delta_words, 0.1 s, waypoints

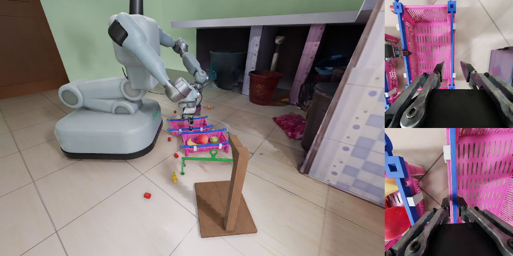R -12 666 1136, 0 100 0, -17 0 99, 15. L -14 574 1312, -26 96 -5, -17 0 99, 39. Camera 712, 0 49 87, 100 0 0

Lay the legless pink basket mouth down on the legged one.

R left 1 up 12 near 1 tipaway 0 close 15 L up 18 away 1 tipaway 0 open 27
